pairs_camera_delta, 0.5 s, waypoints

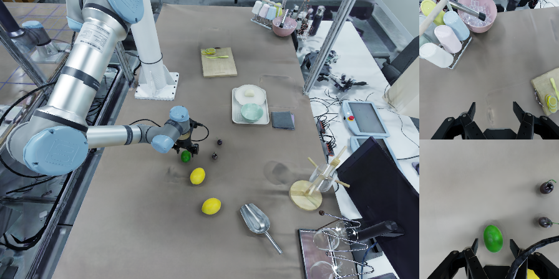R -123 73 1115, 0 57 82, 96 23 -15, 77. L 218 -1092 1711, 7 68 73, -28 72 -64, 88. Camera 1005, 0 -57 -82

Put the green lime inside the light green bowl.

R: position x=+1 y=+10 z=+18 rotation rx=+0.0 ry=-1.0 rz=-1.5 grip=+1
